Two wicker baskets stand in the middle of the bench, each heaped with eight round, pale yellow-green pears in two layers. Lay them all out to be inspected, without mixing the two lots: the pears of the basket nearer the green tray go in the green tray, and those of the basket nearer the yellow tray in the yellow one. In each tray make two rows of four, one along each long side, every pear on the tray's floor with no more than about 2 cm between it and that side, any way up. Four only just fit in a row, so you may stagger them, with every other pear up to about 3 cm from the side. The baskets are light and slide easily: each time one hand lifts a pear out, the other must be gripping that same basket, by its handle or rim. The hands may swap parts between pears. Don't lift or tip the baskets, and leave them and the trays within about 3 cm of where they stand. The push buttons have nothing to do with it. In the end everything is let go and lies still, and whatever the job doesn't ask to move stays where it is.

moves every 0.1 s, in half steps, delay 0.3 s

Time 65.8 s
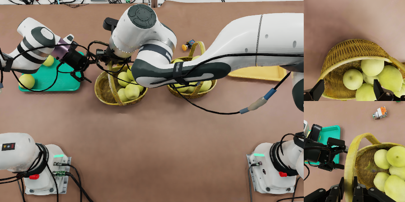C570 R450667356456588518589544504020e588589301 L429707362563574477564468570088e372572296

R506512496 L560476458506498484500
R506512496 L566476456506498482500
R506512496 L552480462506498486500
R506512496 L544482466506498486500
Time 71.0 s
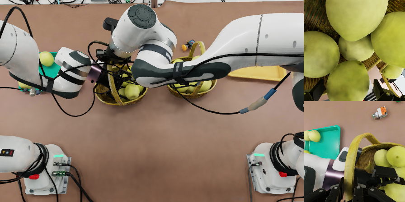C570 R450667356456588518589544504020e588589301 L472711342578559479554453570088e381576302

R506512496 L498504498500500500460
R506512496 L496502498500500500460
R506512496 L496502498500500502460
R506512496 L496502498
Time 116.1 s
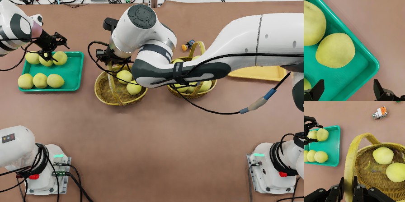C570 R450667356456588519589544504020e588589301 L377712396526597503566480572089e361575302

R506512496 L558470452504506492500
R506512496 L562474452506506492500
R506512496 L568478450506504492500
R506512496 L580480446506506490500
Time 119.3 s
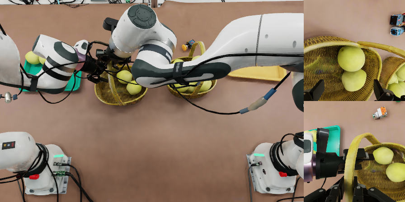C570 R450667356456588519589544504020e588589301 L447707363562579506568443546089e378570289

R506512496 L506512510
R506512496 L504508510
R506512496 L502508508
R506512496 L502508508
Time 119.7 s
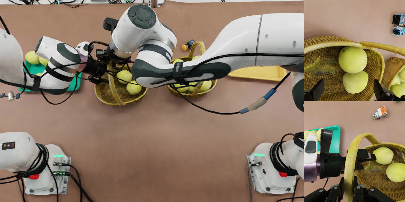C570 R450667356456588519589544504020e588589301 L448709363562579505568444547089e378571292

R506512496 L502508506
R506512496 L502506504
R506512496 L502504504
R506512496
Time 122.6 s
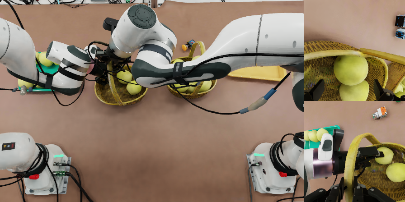C570 R450667356456588519589544504020e588589301 L454718366562578507567442546089e377577305

R506512496 L508522516
R506512496 L504516514
R506512496 L504514512
R506512496 L502514510
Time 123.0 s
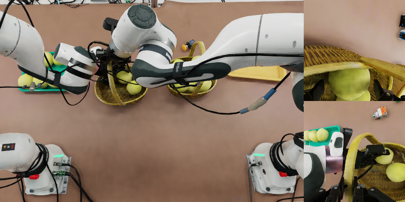C570 R450667356456588519589544504020e588589301 L458723368563578506567442547089e377582313

R506512496 L504514508
R506512496 L504512504
R506512496 L502508504500500500460
R506512496 L500504502500500498460
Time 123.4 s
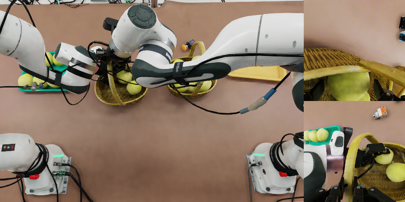C570 R450667356456588519589544504020e588589301 L458724369562578507567442547089e377583314

R506512496 L498500502500500498460
R506512496 L496500498500500500460
R506512496 L496502496498502500460
R506512496 L496502496500502500460
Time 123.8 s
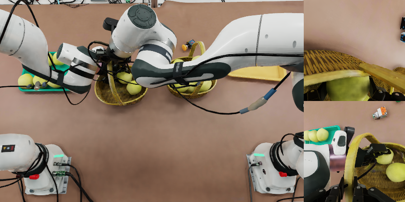C570 R450667356456588519589544504020e588589301 L459725370562578507567443547073e378584315

R506512496 L496502496500502500460
R506512496 L496502496
R506512496 L496500496
R506512496 L496500496
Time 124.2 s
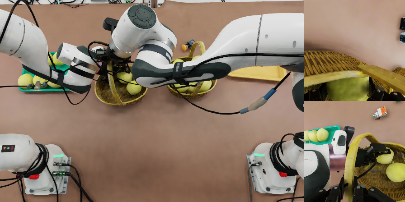C570 R450667356456588519589544504020e588589301 L459725370562578508567442547070e378584315

R506512496 L496500496
R506512496 L486480490
R506512496 L476462484
R506512496 L464436476
R506512496 L454412470
R506512496 L448390464498498502490
R506512496 L444376460
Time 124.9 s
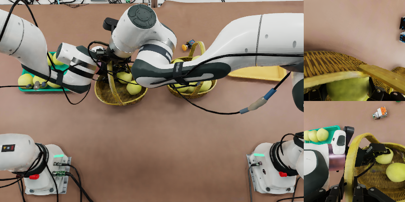C570 R450667356456588519589544504020e588589301 L458725370563578507567442546070e377583314

R506512496 L438382458498492504490
R506512496 L432396458496488506490
R506512496 L422422466494482506490
R506512496 L416444476490476506490
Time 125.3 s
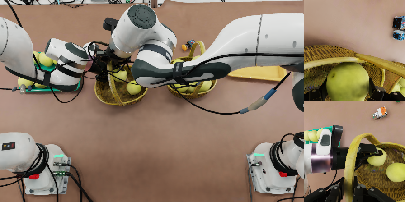C570 R450667356456588519589544504020e588589301 L452715368564577506566441547070e376576303

R506512496 L408458492486470504490
R506512496 L404464502484468502490
R506512496 L412466508484470502490
R506512496 L416462516484468502490
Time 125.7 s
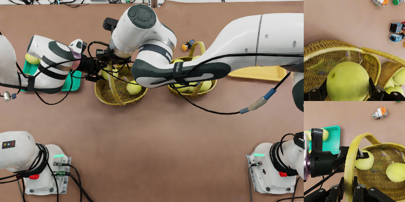C570 R450667356456588519589544504020e588589301 L442706365562578509563444554070e377569286

R506512496 L418460524484468500490
R506512496 L418456528486466500490
R506512496 L418454538486466500490
R506512496 L420454544486468500490
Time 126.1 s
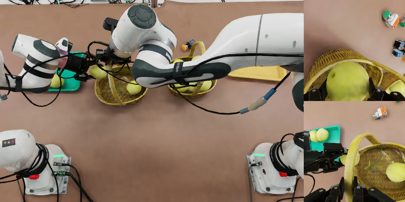C570 R450667356456588519589544504020e588589301 L428704367561579511554449567070e376568282

R506512496 L426452550486468498490
R506512496 L450454542490476498490
R506512496 L454458550490476498490
R506512496 L452462556490476496490
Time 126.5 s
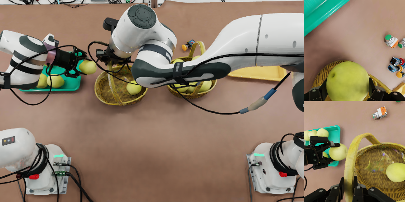C570 R450667356456588519589544504020e588589301 L415702373558580515542454578070e375567280

R506512496 L444464566488472496490
R506512496 L458470556490478496490
R506512496 L456482560488476494490
R506512496 L454494564486474494490
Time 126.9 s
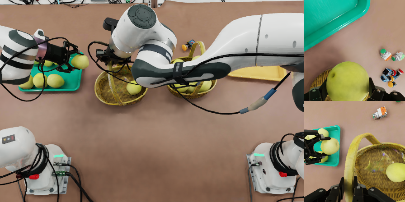C570 R450667356456588519589544504020e588589301 L406699379557580518532458585070e373567281

R506512496 L444502574484472492490
R506512496 L458502564488478494490
R506512496 L456510566490476494490
R506512496 L454518568488474494490
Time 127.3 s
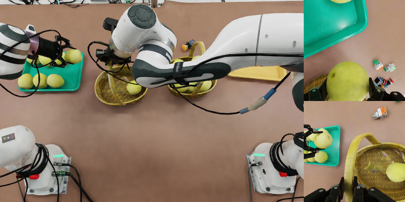C570 R450667356456588519589544504020e588589301 L397698385556580521522461590070e370568283

R506512496 L462514560490478496490
R506512496 L466518556490480496490
R506512496 L472522552492482496490
R506512496 L482534542492480496490
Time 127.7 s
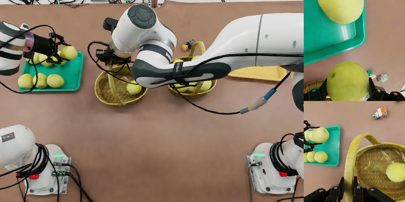C570 R450667356456588519589544504020e588589301 L389701392555580523510466593070e366570290

R506512496 L488542534492482498490
R506512496 L496542530494482498490
R506512496 L502534530496484496490
R506512496 L506524530498484496490
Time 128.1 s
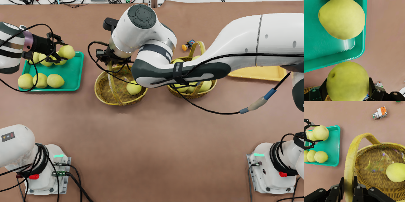C570 R450667356456588519589544504020e588589301 L385706396555580524503469595070e362573296

R506512496 L508514528498488496490
R506512496 L510508528500490498490
R506512496 L510506528502490498490
R506512496 L510506528502490498490
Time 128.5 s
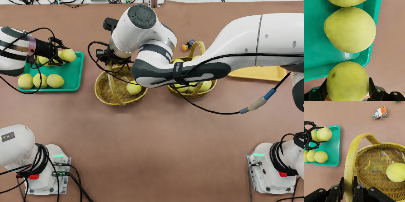C570 R450667356456588519589544504020e588589301 L383714396554581524498473596070e359576302

R506512496 L512506526502492498490
R506512496 L514504526502492498490
R506512496 L514498526504494498490
R506512496 L514494526504496500490
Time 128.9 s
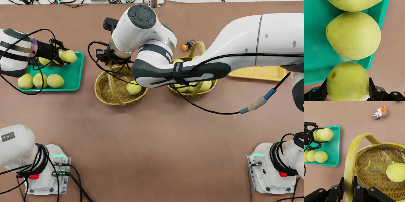C570 R450667356456588519589544504020e588589301 L383717396554581525494474597070e358577304

R506512496 L512490526
R506512496 L512488526
R506512496 L512488526
R506512496 L514488524
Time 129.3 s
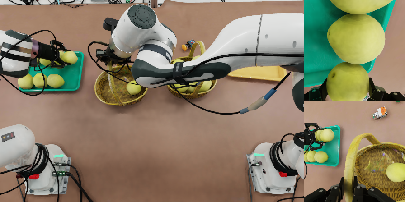C570 R450667356456588519589544504020e588589301 L383719396554580525493475597070e357578305

R506512496 L512490522
R506512496 L510494514
R506512496 L504498506
R506512496
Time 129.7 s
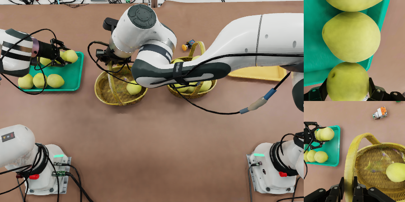C570 R450667356456588519589544504020e588589301 L383718398554580526493474596070e358578305

R506512496
R506512496
R506512496
R506512496
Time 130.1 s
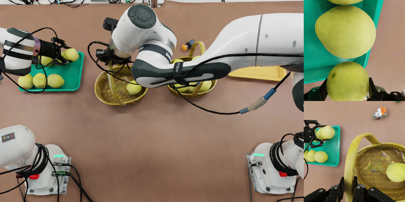C570 R450667356456588519589544504020e588589301 L385717400553580527492473596070e358578306

R506512496 L496512500
R506512496 L496524500
R506512496 L496536500
R506512496 L496542500
R506512496 L498540502
R506512496 L498534504
R506512496 L498522504
R506512496 L498510504
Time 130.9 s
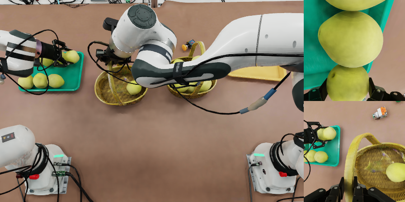C570 R450667356456588519589544504020e588589301 L384722399553580527490474596070e357580308

R506512496 L498502504
R506512496
R506512496
R506512496
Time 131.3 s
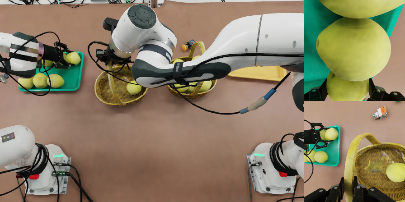C570 R450667356456588519589544504020e588589301 L384725399553580526490475596070e356582311

R506512496 L498498500502504500519
R506512496 L498498498502502500519
R506512496 L498498498502502500519
R506512496 L498500498500500500515
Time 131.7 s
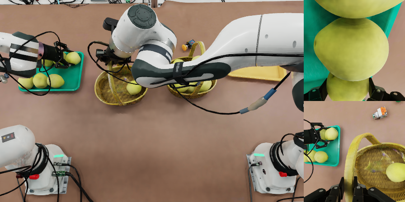C570 R450667356456588519589544504020e588589301 L384725400553580527491474596070e355582311

R506512496
R506512496
R506512496
R506512496
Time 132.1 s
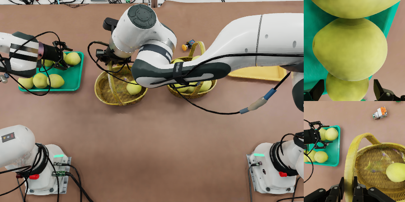C570 R450667356456588519589544504020e588589301 L384725400553580527492473596089e355582311

R506512496
R506512496
R506512496
R506512496
R506512496 L496492496504508500500
R506512496 L492484492508514502500
R506512496 L484472488514526502500
R506512496 L476458484520536504500
R506512496 L476450480524542504500
R506512496 L476444476528546504500
R506512496 L488450470530548506500
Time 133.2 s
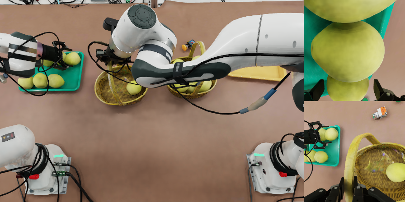C570 R450667356456588519589544504020e588589301 L383725399555579527498469595089e355582311

R506512496 L496458464530548506500
R506512496 L504466458530548508500
R506512496 L510468456528548508500
R506512496 L512468454530548506500
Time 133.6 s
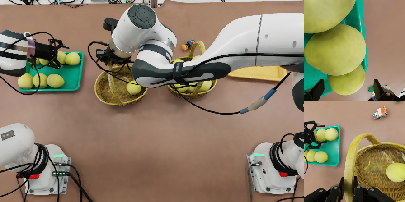C570 R450667356456588519589544504020e588589301 L380719399560576526518456588089e353580308

R506512496 L512466454530548506500
R506512496 L514464452532548506500
R506512496 L514462452532546506500
R506512496 L518460450534546506500
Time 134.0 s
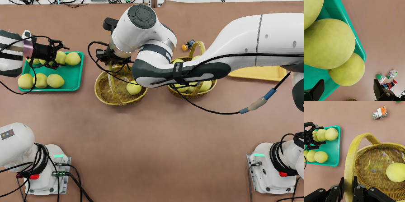C570 R450667356456588519589544504020e588589301 L381716396564573524536443574089e353579305

R506512496 L518458450534546506500
R506512496 L522456448534544506500
R506512496 L522454448534544506500
R506512496 L526452446536544506500
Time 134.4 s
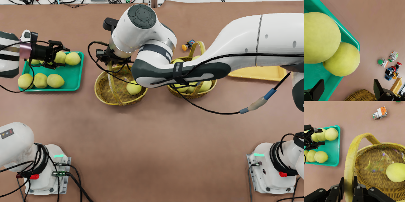C570 R450667356456588519589544504020e588589301 L383713393569569522551432553089e353577303

R506512496 L530450444536542506500
R506512496 L534446442538542504500
R506512496 L540440440538540504500
R506512496 L552430436538538502500
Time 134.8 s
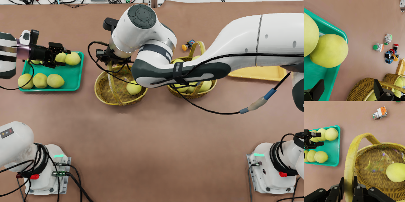C570 R450667356456588519589544504020e588589301 L387708389573566520560425528089e355575299

R506512496 L562420434540536502500
R506512496 L570424432538534504500
R506512496 L574432432536530504500
R506512496 L566446438530524506500
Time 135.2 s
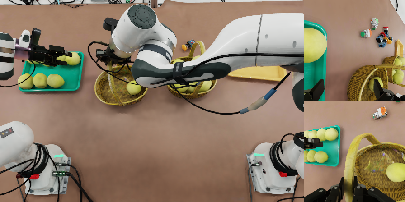C570 R450667356456588519589544504020e588589301 L394701383577562516562422501089e360572293

R506512496 L572464440532526504500
R506512496 L580476444534528504500
R506512496 L566486452528522502500
R506512496 L570496454530522502500
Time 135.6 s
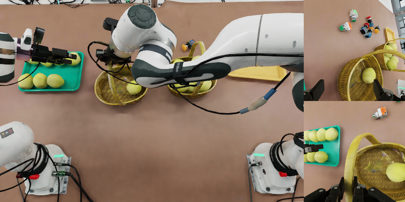C570 R450667356456588519589544504020e588589301 L404692376580558515560423478089e367568284

R506512496 L574502456532524502500
R506512496 L562504462528520502500
R506512496 L568512462530522502500
R506512496 L570520464532522504500
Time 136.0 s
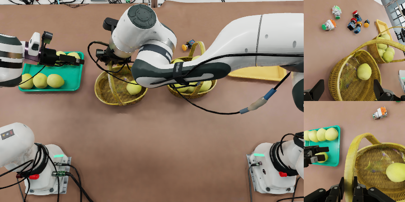C570 R450667356456588519589544504020e588589301 L415691371582555514556427460089e372567280

R506512496 L560520468528520504500
R506512496 L568530468530520504500
R506512496 L572538470532522502500
R506512496 L564538474528520500500
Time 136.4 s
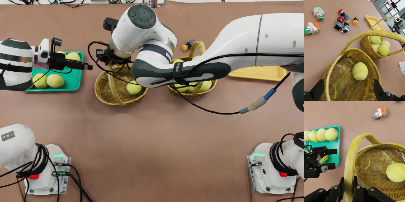C570 R450667356456588519589544504020e588589301 L426692367584552512549434443089e373567280

R506512496 L570548472528522500500
R506512496 L574552476530522498500
R506512496 L570548480526520498500
R506512496 L576552480528520498500
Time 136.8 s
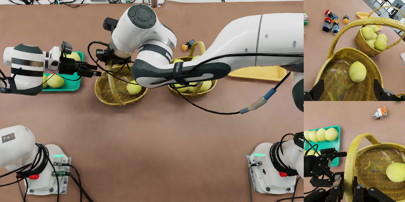C570 R450667356456588519589544504020e588589301 L434695363585551512544443430089e374568281

R506512496 L578552486528520498500
R506512496 L570546490526518498500
R506512496 L566544492522516498500
R506512496 L558540494518514498500
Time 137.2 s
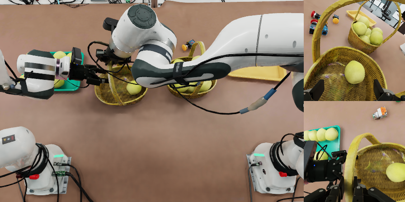C570 R450667356456588519589544504020e588589301 L445701359587548511534455417089e373570289

R506512496 L552536496516512498500
R506512496 L542530498512508500500
R506512496 L536526500508506500500
R506512496 L532524500504504502500
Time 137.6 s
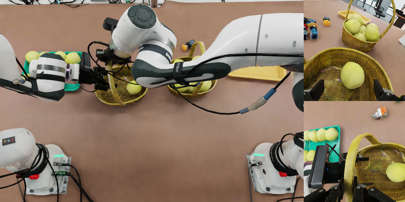C570 R450667356456588519589544504020e588589301 L453706357589545509527465410089e372573298

R506512496 L528522500
R506512496 L528522500
R506512496 L528520498504502502500
R506512496 L528522498
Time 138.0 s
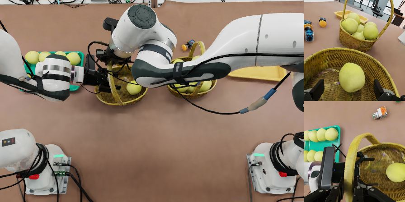C570 R450667356456588519589544504020e588589301 L457709357589544509525468408089e371576303

R506512496 L526520498
R506512496 L520516498
R506512496 L516514500
R506512496 L514510500
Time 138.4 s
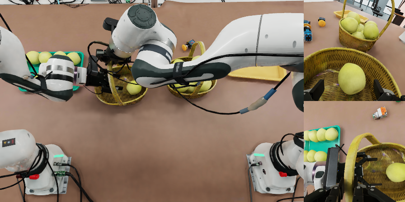C570 R450667356456588519589544504020e588589301 L459711357589544509524469408089e371577306

R506512496 L512510500
R506512496 L512508500
R506512496 L510508500
R506512496 L508506500
